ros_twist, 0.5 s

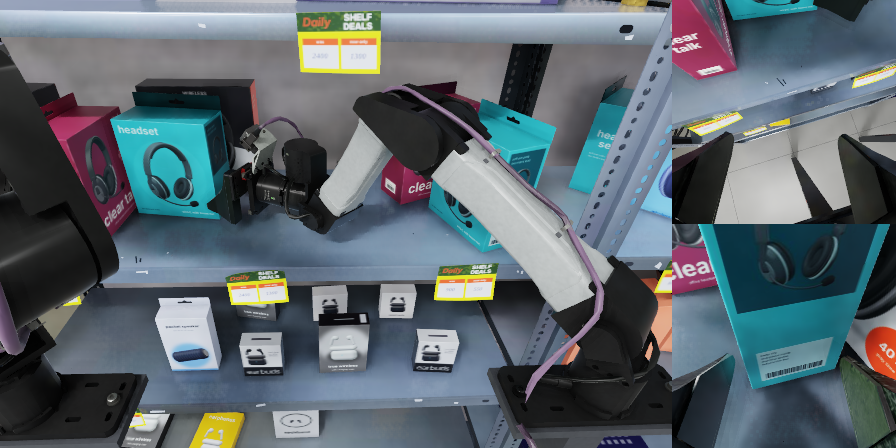R 436 185 45, 43 90 1, 90 -43 0, 86. L 170 342 201, 82 -26 -51, -30 -95 0, 86. Camera -256 -4 424, 84 -3 -55, -3 -100 1

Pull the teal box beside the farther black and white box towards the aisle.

right_twist: {linear: {x: 0.030, y: 0.012, z: -0.001}, angular: {x: 0.00, y: 0.01, z: 0.35}}
right_gripper: {position: 0.087}
left_twist: {linear: {x: 0.000, y: 0.000, z: 0.000}, angular: {x: 0.00, y: 0.00, z: 0.00}}
left_gripper: {position: 0.087}
